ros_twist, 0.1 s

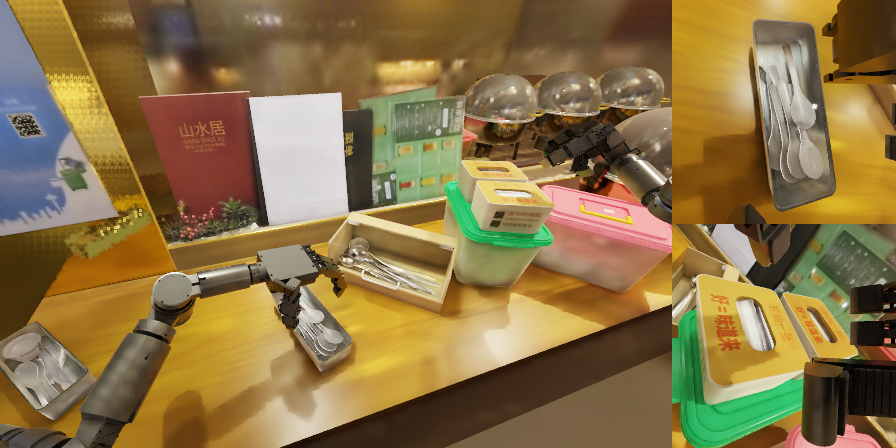R 750 -539 416, 42 69 -59, -77 61 16, 69, tips -59 -53 145, -78 -131 143, -55 -152 142, -6 -90 63. L 501 67 160, -21 -1 -98, 83 -53 -17, 122, tips -61 49 146, -90 185 128, -70 213 122, -11 105 32. Base. Camera 53 -1 706, 82 0 -58, 1 -100 0

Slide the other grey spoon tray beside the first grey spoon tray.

right_twist: {linear: {x: 0.000, y: 0.000, z: 0.000}, angular: {x: 0.00, y: 0.00, z: 0.00}}
right_gripper: {position: 0.072}
right_thumb: {thumb_x: 0.000, thumb_y: 0.000, thumb_z: 0.000}
right_index: {index_x: 0.000, index_y: 0.000, index_z: 0.000}
right_middle: {middle_x: 0.000, middle_y: 0.000, middle_z: 0.000}
right_ring: {ring_x: 0.000, ring_y: 0.000, ring_z: 0.000}
left_twist: {linear: {x: 0.000, y: -0.035, z: 0.014}, angular: {x: -0.03, y: 0.00, z: -0.01}}
left_gripper: {position: 0.124}
left_thumb: {thumb_x: 0.000, thumb_y: 0.000, thumb_z: 0.000}
left_index: {index_x: 0.000, index_y: 0.000, index_z: 0.000}
left_middle: {middle_x: 0.000, middle_y: 0.000, middle_z: 0.000}
left_ring: {ring_x: 0.000, ring_y: 0.000, ring_z: 0.000}
cmd_vel: {linear: {x: 0.000, y: 0.000}, angular: {z: 0.00}}
